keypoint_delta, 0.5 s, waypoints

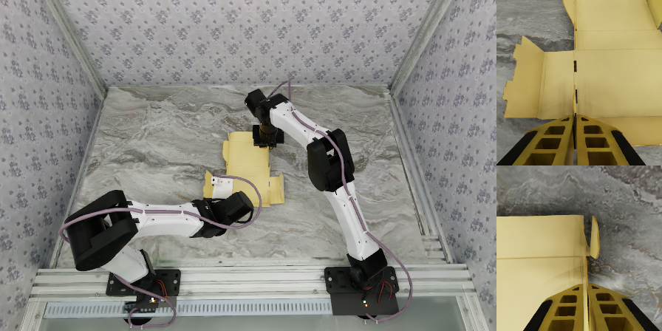R 68 915 636, 3 99 17, 100 -3 -3, 1. L -75 895 418, 3 70 71, 100 2 -5, 0. Camera 942, 0 86 52, 100 0 0

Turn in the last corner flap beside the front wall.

R501500499503500498494500499 L503488520495524472495524471
